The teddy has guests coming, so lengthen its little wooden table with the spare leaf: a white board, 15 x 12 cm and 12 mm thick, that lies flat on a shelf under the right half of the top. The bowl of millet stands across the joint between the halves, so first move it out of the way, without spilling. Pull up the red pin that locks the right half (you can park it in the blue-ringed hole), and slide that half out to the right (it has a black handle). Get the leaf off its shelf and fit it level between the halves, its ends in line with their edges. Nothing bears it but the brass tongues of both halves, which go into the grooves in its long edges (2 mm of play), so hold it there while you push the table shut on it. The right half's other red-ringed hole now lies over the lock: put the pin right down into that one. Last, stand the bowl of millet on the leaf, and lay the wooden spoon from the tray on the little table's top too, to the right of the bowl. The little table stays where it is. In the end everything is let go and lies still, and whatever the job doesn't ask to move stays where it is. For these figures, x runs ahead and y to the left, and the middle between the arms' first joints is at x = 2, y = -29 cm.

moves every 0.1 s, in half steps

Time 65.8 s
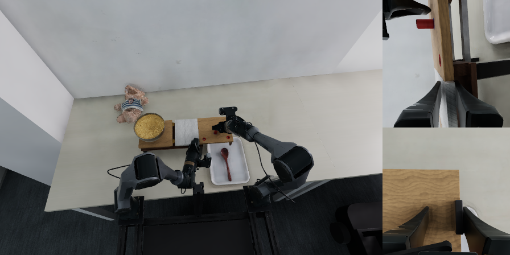C559 R537718383498586550600499506046 L498721366518522596497598478018

R492500499 L494498499
R496500500 L496498500
hold
hold
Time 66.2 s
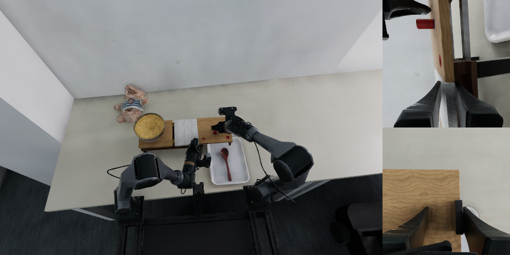C559 R536718383498586550600499506046 L498721365517522596497597478018

hold
hold
hold
hold
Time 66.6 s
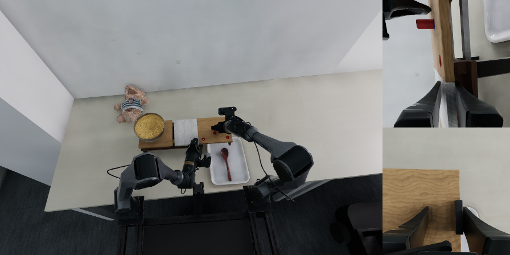C559 R536718383498586550600499506046 L498721365517522596497597478018

R498498500
R496498500 L496498500
R492500499 L492498499
R490498499 L490498499
R488498499 L488498499
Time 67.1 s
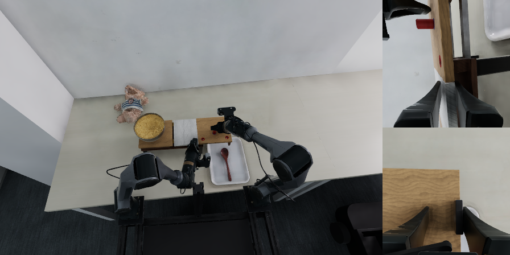C559 R535718383499586550600498506046 L497721365517523596497597478018

R488498499 L488498499
R488498499 L492498499
R486498498 L494498497
R484498498 L494494499500500500505
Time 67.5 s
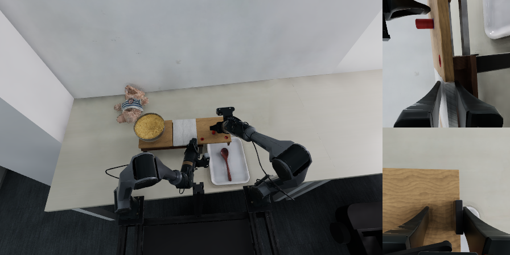C559 R534718383500586550600497506046 L496721365517523596496597478018

R480498500 L494490499500500500505
R482498500 L494486499502500500505
R486498498 L498482500
R488498499 L498480500
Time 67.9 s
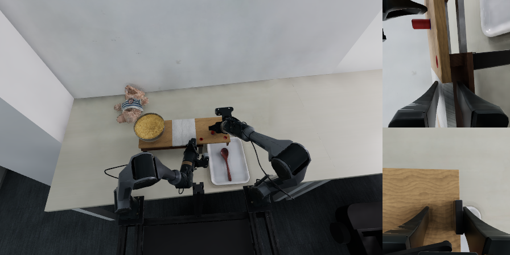C559 R533718383500587550600497506046 L495722365516525595496597475024

R488498499 L498480502
R488498501 L498480502506502499500
R488498499 L498480502506502499500
R488498499 L498480502506500499500
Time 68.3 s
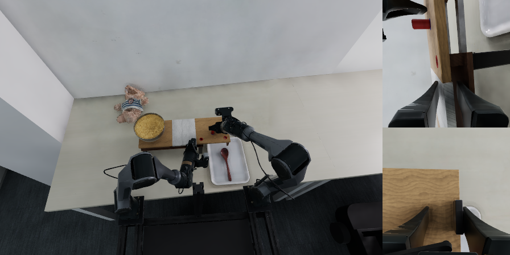C559 R533718383500586550600496506046 L495722365517526595496597474025

R488498499 L498482502
R488498499 L498484502506500501500
R488498499 L498484502
R488498501 L500484504
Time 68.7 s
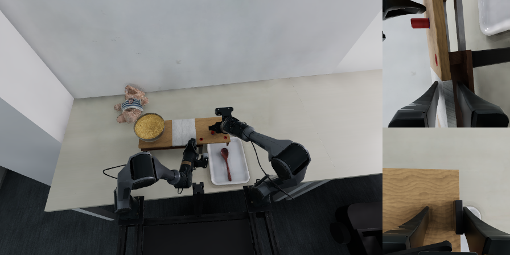C559 R533718383500586550600496506046 L494722365517526595495596474025

R488498499 L502486504
R488498499 L502486504
R488498499 L502486504
R488498499 L502488504
R488498499 L502490502
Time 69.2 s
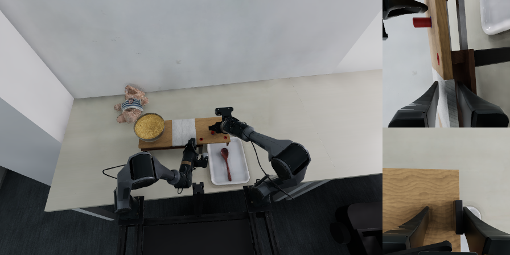C559 R533718383500586550600496506046 L494721365516525595495597475025

R488498501 L502492502
R488498499 L502494502
R488498499 L504496500
R488498501 L504498500
R488498499
R488498499
R488498499
R492482499 L502498496
R498466500 L501498492
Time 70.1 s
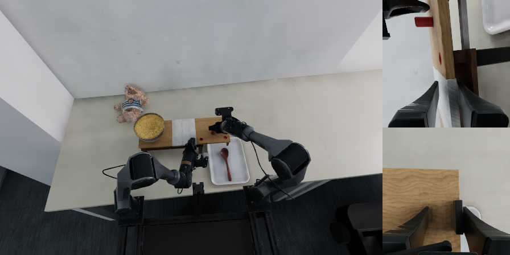C559 R533718383501587550600496506046 L494721365516525596495597476025

R508440501502500504511 L498498480496500498500
R518416504504500504511 L496498467494500497500
R522424503504500504506 L496500467494500499500
R529448497 L489504456492500501500
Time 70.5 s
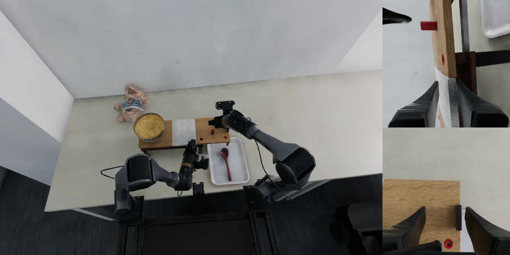C559 R531706384495585552600501508056 L495719362517525595497597475025

R529470489494502495500 L482506446488500503500
R507486477491490493500 L479508435486500502505
R486498464487480492500 L478510431486498502505
R465508454485468494495 L469508458482498498500
